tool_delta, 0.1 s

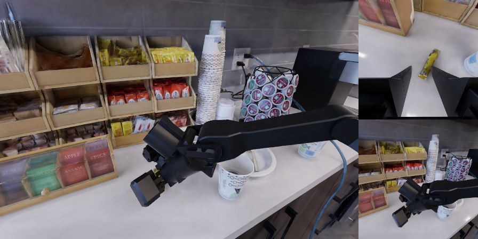R -54 374 347, -47 78 42, 68 2 73, 41. Camera 417, 1 47 88, 100 -2 0

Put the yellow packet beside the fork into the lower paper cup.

R502504499496499505499
